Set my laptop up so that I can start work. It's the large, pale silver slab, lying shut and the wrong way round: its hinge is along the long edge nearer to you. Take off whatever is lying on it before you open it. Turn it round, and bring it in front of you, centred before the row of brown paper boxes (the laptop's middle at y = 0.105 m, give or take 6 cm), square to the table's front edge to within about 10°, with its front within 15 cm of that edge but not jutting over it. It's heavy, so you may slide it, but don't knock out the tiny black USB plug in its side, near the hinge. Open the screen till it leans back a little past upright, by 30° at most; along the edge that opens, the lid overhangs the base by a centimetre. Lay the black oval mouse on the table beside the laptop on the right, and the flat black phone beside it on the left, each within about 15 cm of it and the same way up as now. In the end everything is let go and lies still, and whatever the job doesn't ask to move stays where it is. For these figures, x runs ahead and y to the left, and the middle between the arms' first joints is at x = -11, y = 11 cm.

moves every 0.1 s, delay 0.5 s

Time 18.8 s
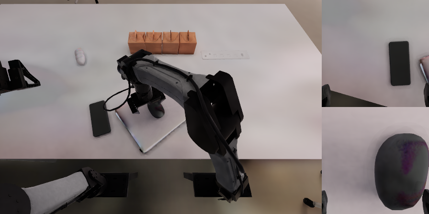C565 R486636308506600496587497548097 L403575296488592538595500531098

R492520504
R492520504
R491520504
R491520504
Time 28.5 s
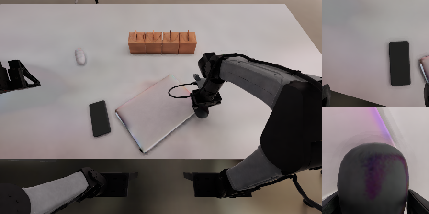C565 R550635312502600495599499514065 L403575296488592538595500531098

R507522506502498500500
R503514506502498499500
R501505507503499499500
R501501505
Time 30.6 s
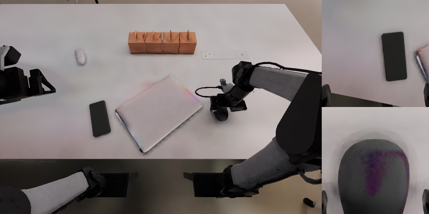C565 R572643312500600497600500503097 L412588297499595531598494519098

R422486479489531522500 L554544529502526489500
R421491477486532522500 L554545528502526488500
R424497479484532521500 L555543527502525488500
R428502482483531520500 L555542526502525488500
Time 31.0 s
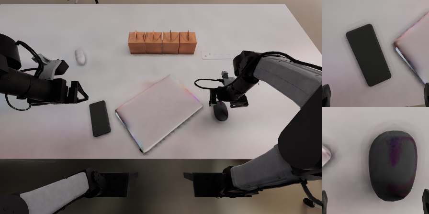C565 R561631312492600498599508493097 L428602302517595527599485493098

R443510490486526516500 L549540523502522489500
R457517496489521512500 L542539519501519489500
R473522502493514508500 L529535513502512492500
R483523506496509505500 L520532508502508494500
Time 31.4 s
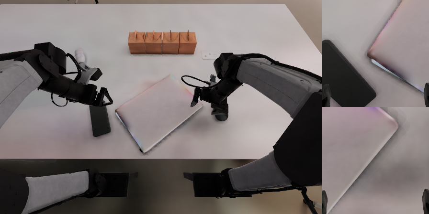C565 R538631305473596489592522467097 L444619309532593517591474469098

R487516510499506504500 L514523503503505495500
R487510512501504503500 L512518502503504496500
R488505509501502503500 L511511501503503496500
R490502507500502503500 L511508500502503496500
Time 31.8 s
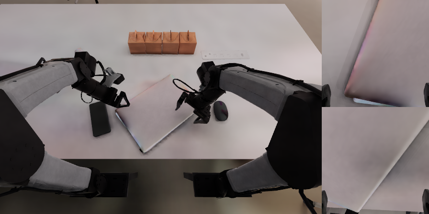C565 R524636301460590483581526447097 L456633315542590508582466453098

R492500505500502503500 L510504500501502496500
R493498504 L509502499500502497500
R494496504 L509501498499502497500
R494496503 L508501498499502497500
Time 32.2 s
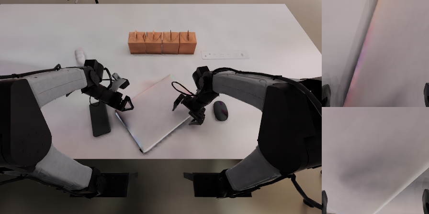C565 R522642303458590484578526444097 L457640315543590509580466451098

R494496502 L508501497499502497500
R495497502 L508501497499502497500
R496497503 L507502497499502497500
R498497503 L505501498
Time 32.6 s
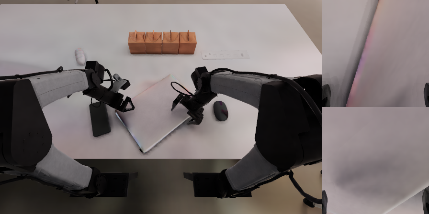C565 R521642304458589485578527443097 L457641316543590510580467450098

R499498502 L502501499
hold
hold
hold
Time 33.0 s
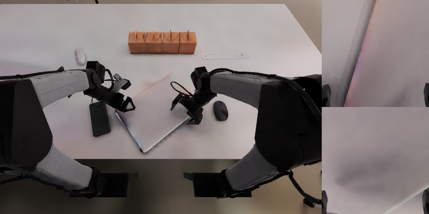C565 R520642304456589484577528442097 L459641316545589510579466449098

hold
R498499508504499500500 L501498491495500499500
R496497516509498501500 L503497482491499497500
R494496524513498502500 L506497475487499495500
